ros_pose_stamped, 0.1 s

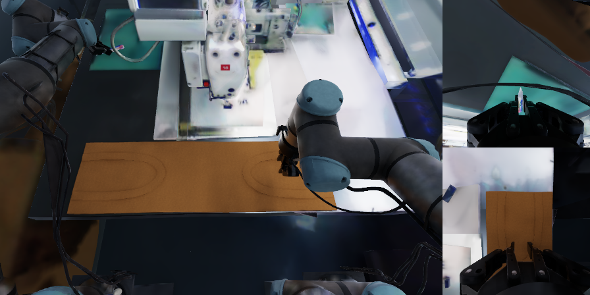R 359 -185 81, 0 1 -100, -100 0 0, 35. L 865 429 44, 29 -50 -82, 87 49 0, 13. Camera 69 0 753, 46 -1 -89, -1 -100 1
right_pose: {position: {x: 0.3586, y: -0.1855, z: 0.0809}, orientation: {x: -0.707, y: 0.707, z: 0.002, w: 0.003}}
right_gripper: {position: 0.0345}
left_pose: {position: {x: 0.8651, y: 0.4293, z: 0.0436}, orientation: {x: 0.479, y: 0.824, z: -0.151, w: 0.260}}
left_gripper: {position: 0.0129}

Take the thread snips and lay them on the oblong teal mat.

right_pose: {position: {x: 0.3584, y: -0.1856, z: 0.0808}, orientation: {x: -0.707, y: 0.707, z: 0.002, w: 0.002}}
right_gripper: {position: 0.0343}
left_pose: {position: {x: 0.8644, y: 0.4291, z: 0.0350}, orientation: {x: 0.480, y: 0.824, z: -0.151, w: 0.260}}
left_gripper: {position: 0.0031}
